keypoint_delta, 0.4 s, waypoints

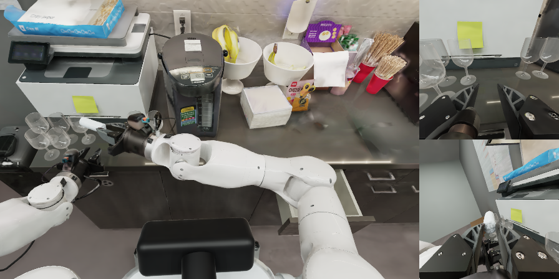R -283 508 428, -92 6 39, 39 31 87, 15. L -389 699 478, 4 34 94, 100 0 -4, 35. Camera 756, 3 79 62, 100 -4 0

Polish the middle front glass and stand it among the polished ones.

R500500500506505512494496487 L409502465486500504477500495
